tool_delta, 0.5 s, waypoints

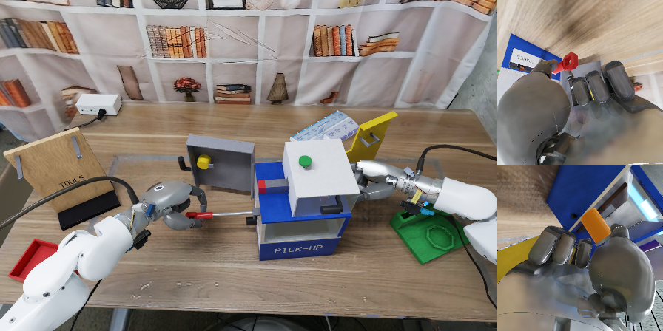R 209 636 429, -82 50 -28, 25 -11 -96, 53, tips -62 -125 239, -58 -189 240, -21 -135 138, -1 -137 134, 13 -143 127. L -109 675 386, 46 89 3, -7 0 100, 13, tips -59 154 214, -60 177 215, -33 154 123, -15 157 118, 1 164 112. Camera 789, 0 78 63, 100 0 0

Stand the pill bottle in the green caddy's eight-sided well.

R501500509500500500502t500499500i500501500 L500500500500500500487t500499500i500500500
